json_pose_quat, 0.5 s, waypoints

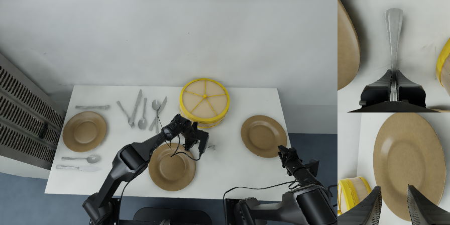R 247 -488 102, 81 10 -57, -54 -23 -81, 28. L 313 -114 29, -3 -35 -94, 94 -33 9, 6. Camera 12 -1 990, 43 2 -90, 1 -100 -2
{"right": {"position": [0.247, -0.488, 0.102], "rotation": [0.321, -0.709, 0.533, -0.334], "gripper": 0.028}, "left": {"position": [0.313, -0.114, 0.029], "rotation": [0.138, 0.806, 0.563, -0.115], "gripper": 0.006}}

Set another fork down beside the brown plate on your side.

{"right": {"rotation": [0.321, -0.709, 0.532, -0.333]}, "left": {"position": [0.309, -0.114, 0.018], "rotation": [0.135, 0.806, 0.563, -0.119], "gripper": 0.000}}
